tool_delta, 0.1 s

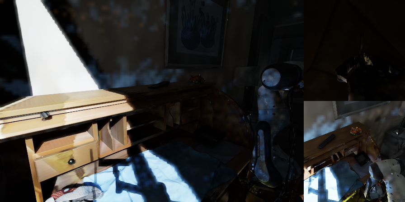R 535 677 678, -1 99 15, -97 -4 23, 22. Camera 722, 0 22 98, 100 1 0

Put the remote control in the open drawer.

R501500498500500500501
